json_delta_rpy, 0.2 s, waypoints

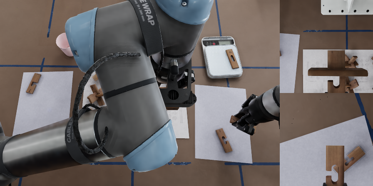R 337 -362 113, -4 14 -99, -91 41 9, 28. L 375 -85 299, -5 0 -100, 0 100 0, 28. Camera 182 -25 809, 34 -1 -94, 0 -100 1

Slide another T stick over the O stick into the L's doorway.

{"right": {"position": {"x": 2.1, "y": 31.4, "z": 56.3}, "rotation": {"roll": 6.7, "pitch": -6.2, "yaw": 29.2}, "grip": 0.00}, "left": {"position": {"x": 0.1, "y": 0.3, "z": -0.2}, "rotation": {"roll": 0.0, "pitch": 0.0, "yaw": 0.1}, "grip": 0.00}}
